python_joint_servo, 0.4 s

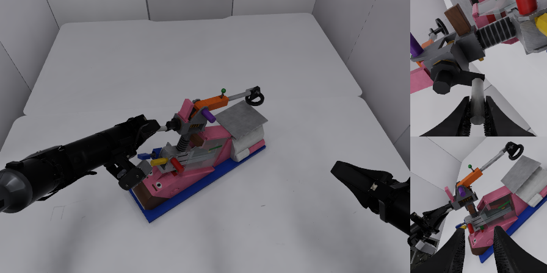R joints 8 33 -28 48 24 -3, 222 -196 319, 83 49 -28, 13 -66 -74, 25. L joints -12 91 -52 68 -33 70, 416 117 230, 68 -64 -37, 13 59 -79, 10. Camera 7 37 688, 63 -5 -77, -8 -100 0
right.servo_j([0.136, 0.582, -0.490, 0.841, 0.420, -0.047])
right.gripper.move(0.025)
left.servo_j([-0.203, 1.596, -0.903, 1.185, -0.580, 1.220])
left.gripper.move(0.010)

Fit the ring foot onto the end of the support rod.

right.servo_j([0.127, 0.582, -0.490, 0.856, 0.419, -0.060])
left.gripper.move(0.000)
